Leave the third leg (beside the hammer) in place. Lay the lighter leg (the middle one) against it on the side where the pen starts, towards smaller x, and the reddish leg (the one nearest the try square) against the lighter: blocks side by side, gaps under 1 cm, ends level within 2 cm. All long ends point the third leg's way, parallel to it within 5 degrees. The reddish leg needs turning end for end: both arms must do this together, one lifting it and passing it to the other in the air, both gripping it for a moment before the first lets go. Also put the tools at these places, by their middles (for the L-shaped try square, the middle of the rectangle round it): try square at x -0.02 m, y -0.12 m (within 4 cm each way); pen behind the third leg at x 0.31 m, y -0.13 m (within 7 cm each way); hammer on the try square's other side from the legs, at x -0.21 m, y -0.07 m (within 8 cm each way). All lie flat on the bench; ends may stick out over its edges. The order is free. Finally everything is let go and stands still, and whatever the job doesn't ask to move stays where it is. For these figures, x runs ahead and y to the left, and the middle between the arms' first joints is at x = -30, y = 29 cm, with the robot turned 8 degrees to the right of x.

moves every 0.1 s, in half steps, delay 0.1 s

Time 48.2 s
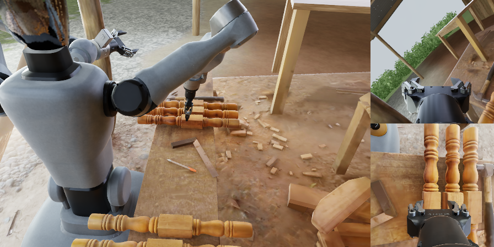C536 R507682517489596525509476597078e536553433 L441596542543519588559568456090e326550482

R511512501514500504512 L493526501495498504500
R507510515506500501507 L492526503495498504500
R505510522 L491528502494500505500
R506506533e498510527 L491530502492498503500
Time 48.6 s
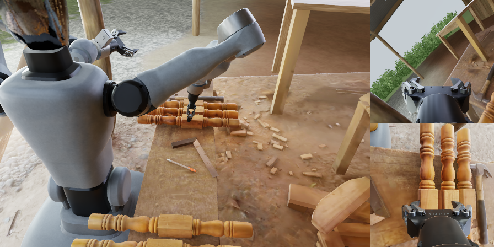C536 R509683520487594530510471595090e539556429 L442596542543519588559568456090e326550483

R506504533e499512524 L490528503492498503500
R504504525 L493528501494498505500
R504506517 L491526502495498504500
R505504519 L492526503495498504500
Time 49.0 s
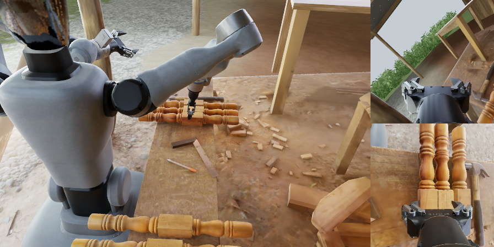C536 R509684525488595530510471595091e538558433 L442596542543519588559568457090e326550482

R505502519 L492526503495498504500
R505502516 L491528502492498503500
R504502515 L491528502492498503500
R503502513 L491526502495498504500
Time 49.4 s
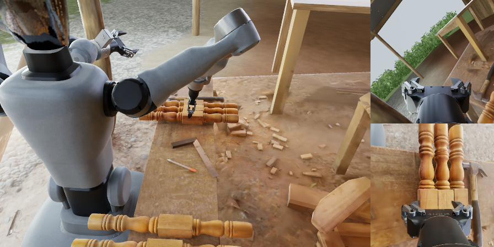C536 R510684528488595530510471595091e538558436 L442596542543519588559568456090e326550483

R504502515 L492526503495498504500
R504502515 L492528503492500503500
R505500509 L491528502492500503500
R505500506 L488526504495498504500
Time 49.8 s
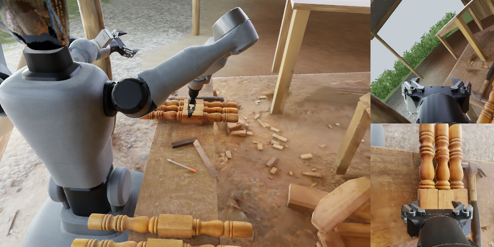C536 R510684529487595530510472595092e537558438 L442596542544519588559568456090e326550482

R504500505 L491526502495498504500
R504500505 L491528502494498505500
R504500505 L493528501492498503500
R504500505 L493528501492498503500
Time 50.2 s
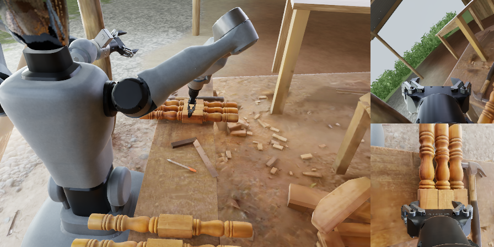C536 R510684530487595530510472595092e537558438 L441596542543519588559568456090e325550482

R502500503 L493526501495498504500
L492526503495498504500
L492528503494498505500
L491530502492498503500
